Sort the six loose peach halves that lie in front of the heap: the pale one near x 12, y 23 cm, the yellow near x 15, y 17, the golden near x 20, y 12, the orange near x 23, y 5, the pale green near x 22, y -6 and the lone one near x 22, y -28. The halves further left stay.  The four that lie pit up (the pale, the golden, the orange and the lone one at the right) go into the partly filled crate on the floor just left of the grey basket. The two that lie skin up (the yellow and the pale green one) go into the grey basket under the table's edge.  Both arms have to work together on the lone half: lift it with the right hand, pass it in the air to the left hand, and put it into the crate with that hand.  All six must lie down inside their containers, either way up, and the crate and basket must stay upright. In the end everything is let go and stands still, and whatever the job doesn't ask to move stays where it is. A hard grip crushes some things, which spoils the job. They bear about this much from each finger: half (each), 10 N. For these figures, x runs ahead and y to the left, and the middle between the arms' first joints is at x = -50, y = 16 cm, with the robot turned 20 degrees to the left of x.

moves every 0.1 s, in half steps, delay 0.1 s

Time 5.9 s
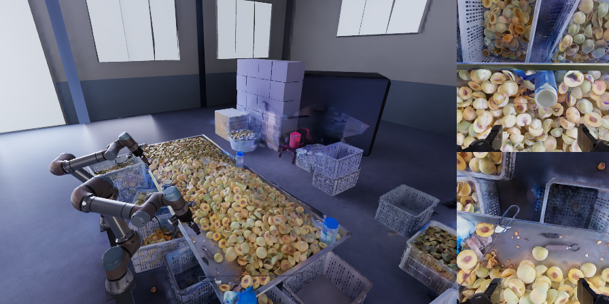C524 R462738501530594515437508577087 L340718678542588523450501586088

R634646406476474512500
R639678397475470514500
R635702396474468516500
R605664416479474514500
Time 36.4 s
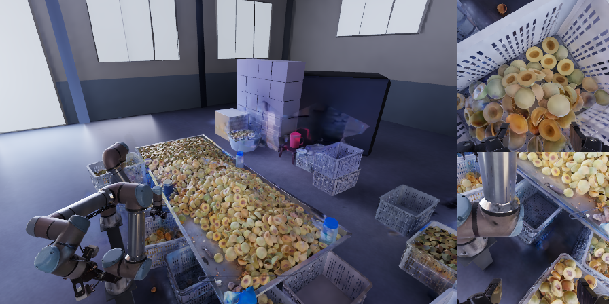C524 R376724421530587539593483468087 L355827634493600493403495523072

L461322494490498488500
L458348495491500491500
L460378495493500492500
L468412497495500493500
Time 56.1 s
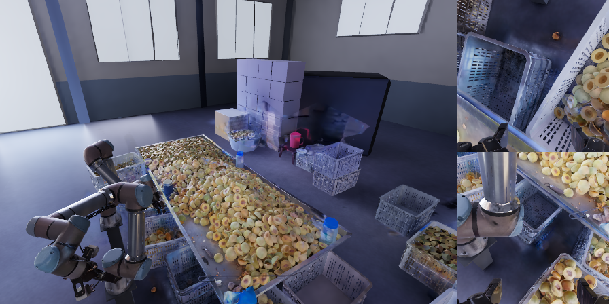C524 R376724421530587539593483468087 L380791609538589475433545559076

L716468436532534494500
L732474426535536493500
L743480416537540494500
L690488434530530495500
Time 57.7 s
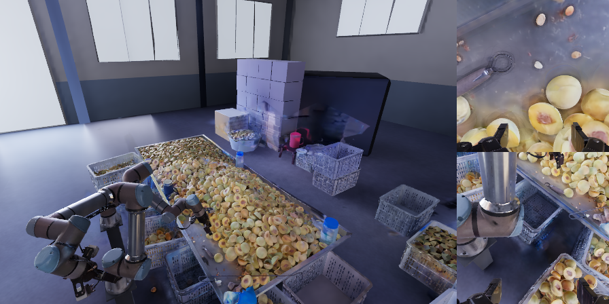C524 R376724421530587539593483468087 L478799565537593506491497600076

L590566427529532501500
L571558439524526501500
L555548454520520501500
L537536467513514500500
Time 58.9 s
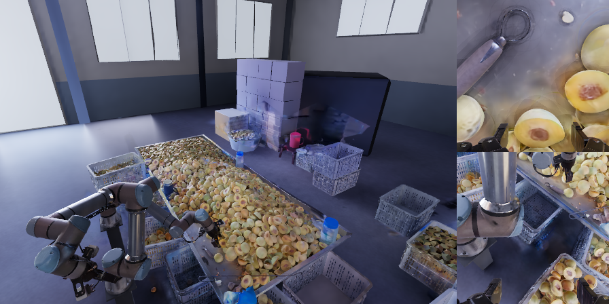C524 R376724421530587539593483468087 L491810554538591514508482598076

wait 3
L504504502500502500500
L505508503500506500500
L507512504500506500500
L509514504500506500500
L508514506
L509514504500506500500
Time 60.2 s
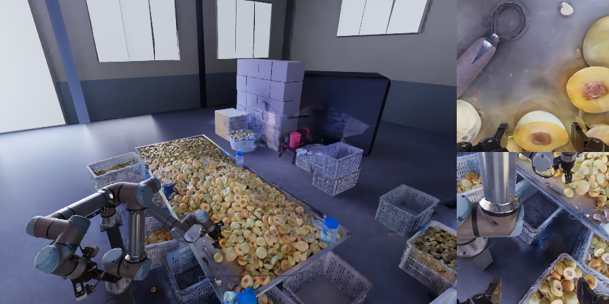C524 R376724421530587539593483468087 L493813554539591512513481597076

L504508504
L504508504
L504508504
L504508504
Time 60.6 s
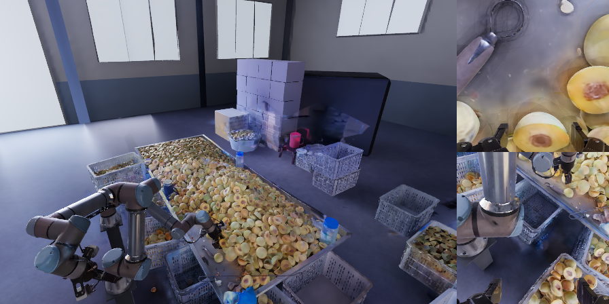C524 R376724421530587539593483468087 L493814555539591512513481597076

L504508504
L505508503
L505508503
L505508503
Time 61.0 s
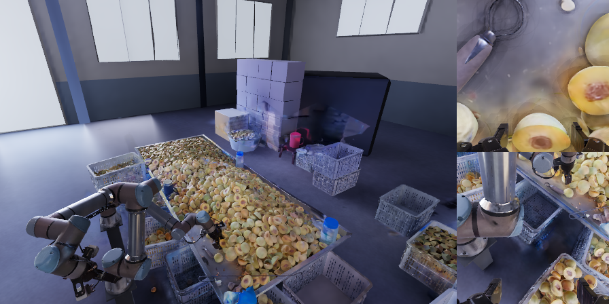C524 R376724421530587539593483468087 L494815555539591512513481597076

L504508504
L504508504
L504506504
L503506504
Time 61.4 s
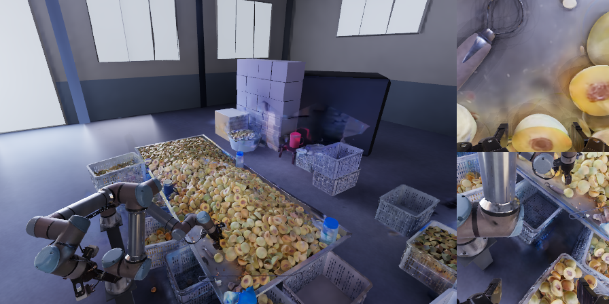C524 R376724421530587539593483468087 L494816555539591512513481597076

L503504504
L503502504
hold
hold
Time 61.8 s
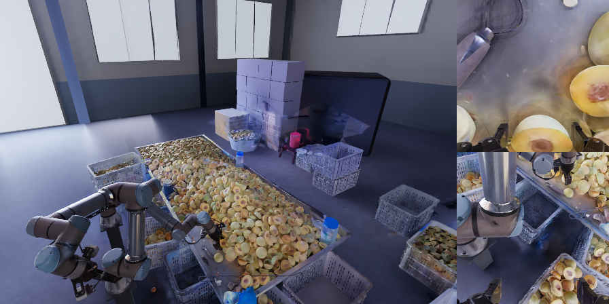C524 R376724421530587539593483468087 L494816555539591512513481597076

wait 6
L500500500500500500492
L500500500500500500492
L500500500500500500492
hold
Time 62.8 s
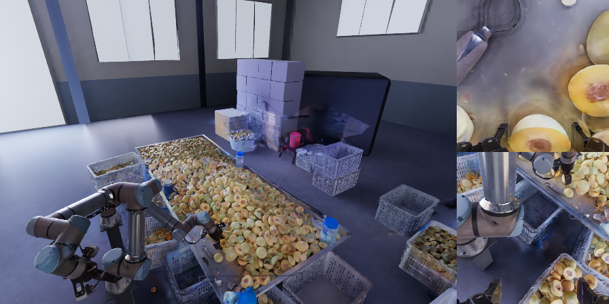C524 R376724421530587539593483468087 L494816555539591512513482597069

hold
hold
hold
L500500500500500500509
L500500500500500500509
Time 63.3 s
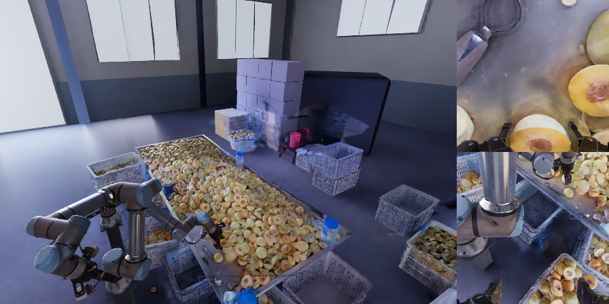C524 R376724421530587539593483468087 L494816555539591512513482597068

L500500500500500500509
L500500500500500500509
hold
hold
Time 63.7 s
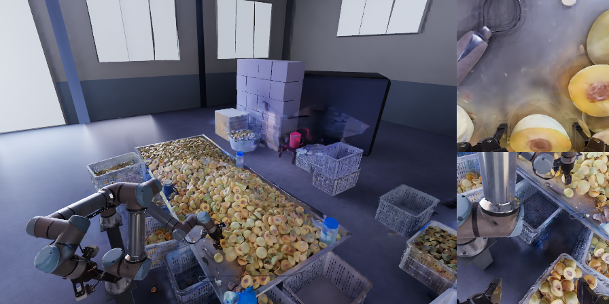C524 R376724421530587539593483468087 L494816555539591512513482597077

L500500500500500500492
L500500500500500500492
L500500500500500500492
hold
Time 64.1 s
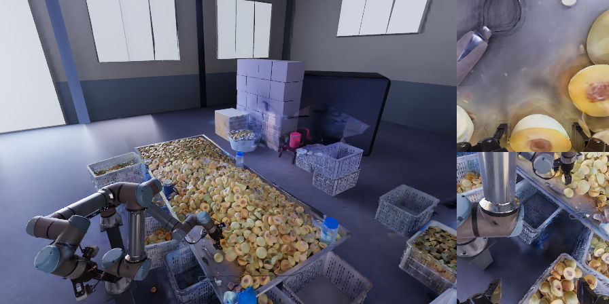C524 R376724421530587539593483468087 L494816555539591512513482597070

hold
hold
L500500500500500500507
L500500500500500500507
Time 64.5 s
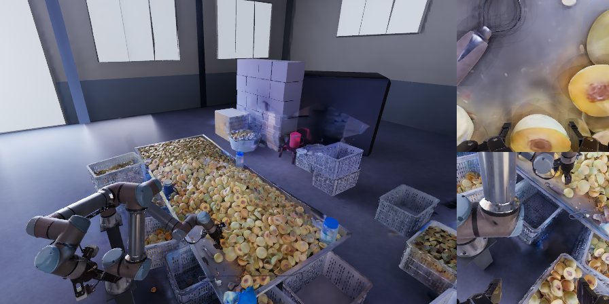C524 R376724421530587539593483468087 L494816555539591512513482597069

L500500500500500500507
L500500500500500500507
hold
hold
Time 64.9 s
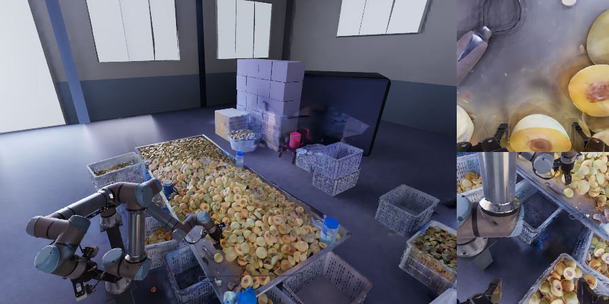C524 R376724421530587539593483468087 L494816555539591512513482597076

hold
L500500500500500500506
L500500500500500500506
L500500500500500500506
L500500500500500500506
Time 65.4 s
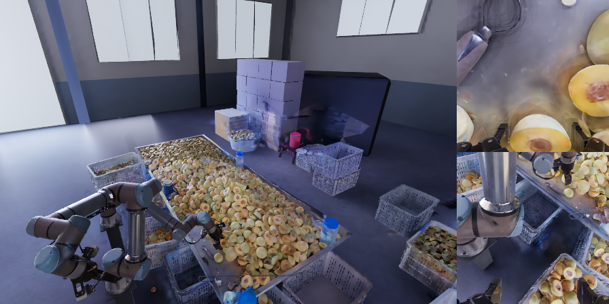C524 R376724421530587539593483468087 L494816555539591512513482597081

hold
hold
L500500500500500500506
L500500500500500500506
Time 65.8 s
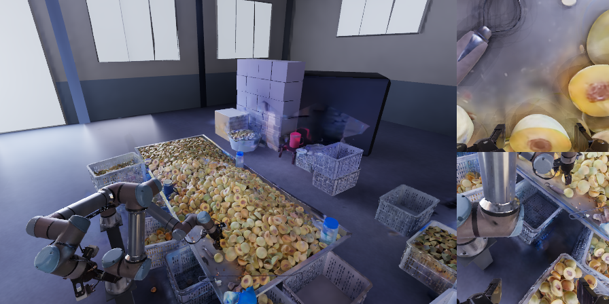C524 R376724421530587539593483468087 L494816555539591512513482597082

L500500500500500500506
L500500500500500500506
hold
hold
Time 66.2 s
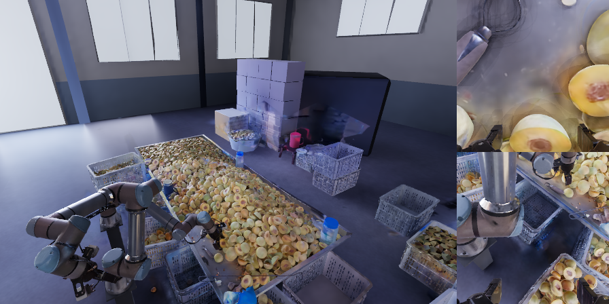C524 R376724421530587539593483468087 L494816555539591512513482597088

L500500500500500500488
L500500500500500500488
L500500500500500500488
hold
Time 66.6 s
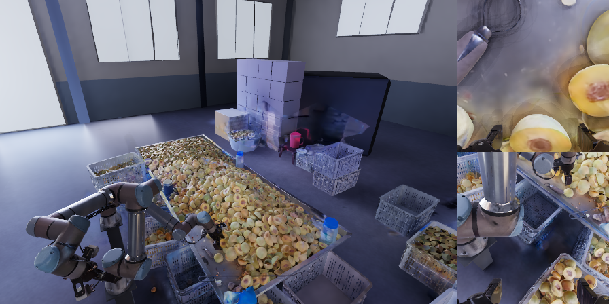C524 R376724421530587539593483468087 L494816555539591512513482597077

hold
hold
hold
L500500500500500500492
L500500500500500500492
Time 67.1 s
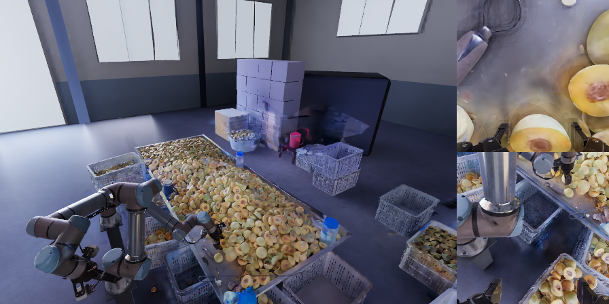C524 R376724421530587539593483468087 L494816555539591512513482597075

L500500500500500500492
hold
hold
hold
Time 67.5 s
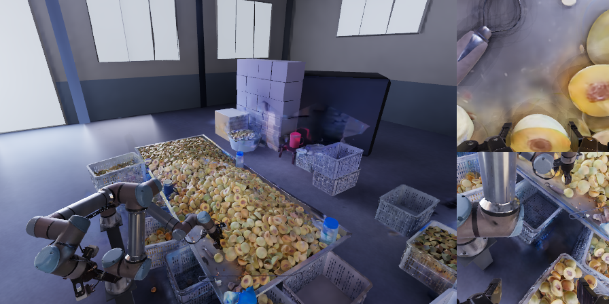C524 R376724421530587539593483468087 L494816555539591512513482597068

hold
L496498503
L484492510496494503500
L463482520495486506500
L439470532490476511500
L410456546486466515500
L377446562484456519500
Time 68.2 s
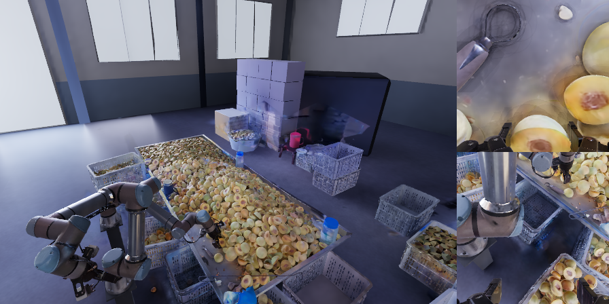C524 R376724421530587539593483468087 L490815558535593512507484599068

L343438576482446522500
L309434590480436526500
L275432604481428529500
L319446584486442524500
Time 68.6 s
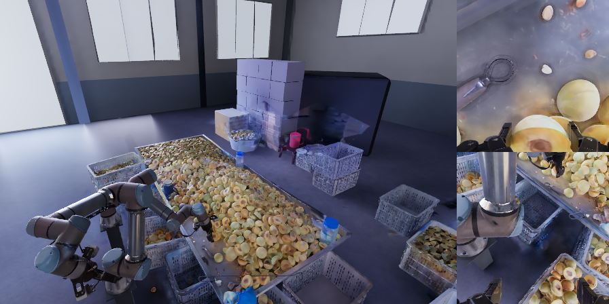C524 R376724421530587539593483468087 L470807567523597512485492599068

L295448592487438525500
L268452601488432528500
L309462581491444522500
L274464595492436525500
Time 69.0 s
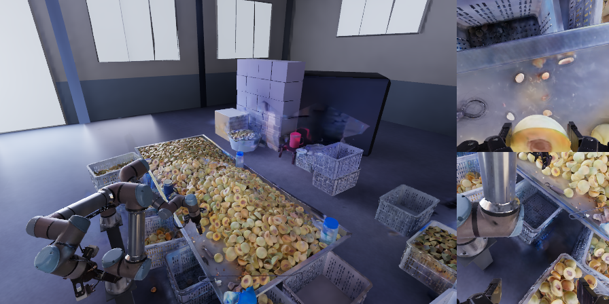C524 R376724421530587539593483468087 L445801579510599511460494592068

L241468605495428529500
L287476586497442523500
L252480597498434526500
L224488603502428528500
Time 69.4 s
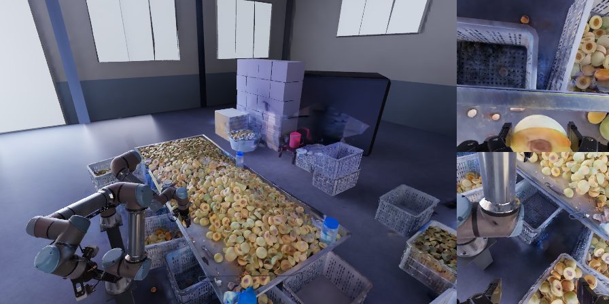C524 R376724421530587539593483468087 L418798590496599510439490578068

L277492583502442523500
L249498591504434527500
L232506592506432528500
L284508573506446523500
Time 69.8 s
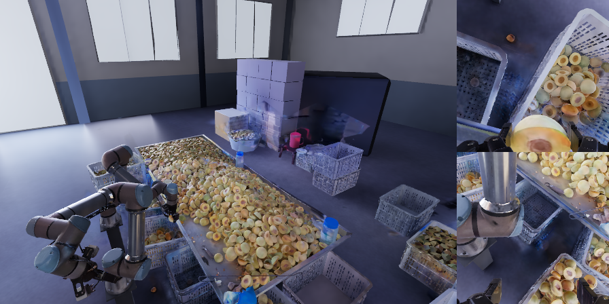C524 R376724421530587539593483468087 L388797600483598508421482559068

L266514577508442524500
L260520577510440525500
L250526578512438526500
L304522561510452521500
